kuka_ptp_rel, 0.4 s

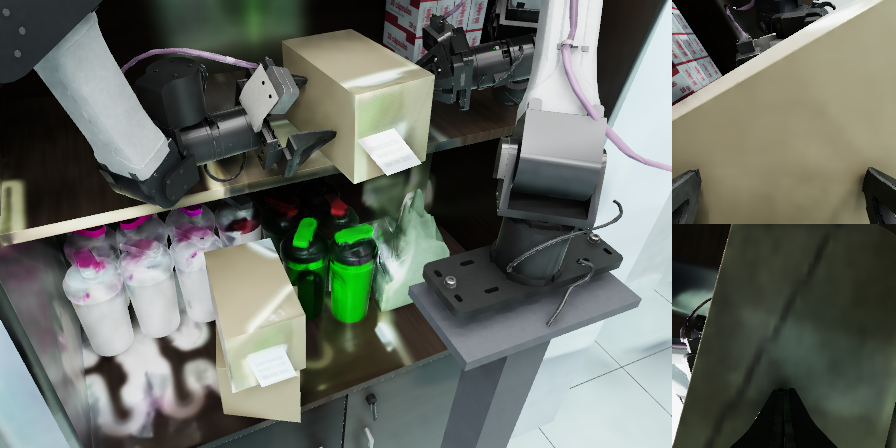R joints -35 134 80 -86 -70 -75, 334 -353 527, 34 92 -22, 30 -32 -90, 0. L joints -49 153 84 74 36 26, 329 -212 510, 10 -99 6, -87 -11 -48, 85. Camera -287 29 830, 72 -33 -61, -40 -92 3

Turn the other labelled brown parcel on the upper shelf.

R: PTP_REL {A1 -0.84, A2 2.44, A3 1.32, A4 -0.28, A5 -0.42, A6 -2.58}
L: PTP_REL {A1 0.40, A2 0.13, A3 0.41, A4 -3.17, A5 0.36, A6 0.57}
L: GRIP(84.5)
